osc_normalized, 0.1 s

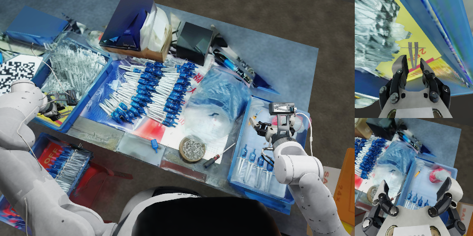R 452 -232 237, 81 14 -58, 17 -99 0, 126. L 391 628 25, 11 -2 -99, -86 -51 -9, 29. Camera 121 35 1001, 34 6 -94, 18 -98 0

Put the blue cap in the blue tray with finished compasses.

[0.000, 0.000, 0.000, 0.000, 0.000, 0.000, -1.00, 0.002, -0.001, 0.011, 0.000, 0.000, 0.000, 0.53]
